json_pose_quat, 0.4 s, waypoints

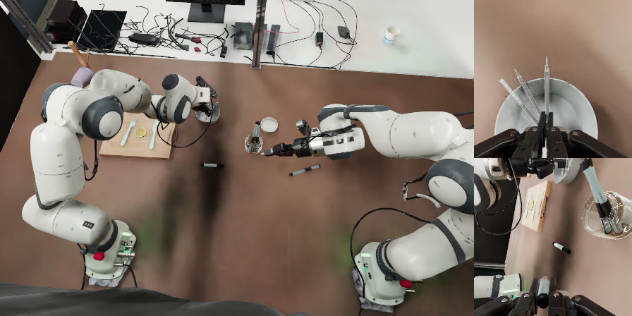R 360 -70 167, -2 89 -45, 23 -43 -87, 14. L 620 217 49, 30 -29 -91, -70 -72 0, 3. Camera -146 23 1168, 43 3 -90, 8 -100 1
{"right": {"position": [0.360, -0.070, 0.167], "rotation": [0.522, -0.845, -0.104, -0.054], "gripper": 0.014}, "left": {"position": [0.620, 0.217, 0.049], "rotation": [0.081, 0.905, -0.367, 0.197], "gripper": 0.003}}

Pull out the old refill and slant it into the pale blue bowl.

{"right": {"gripper": 0.000}, "left": {"position": [0.621, 0.217, 0.045], "rotation": [0.080, 0.905, -0.368, 0.199], "gripper": 0.000}}
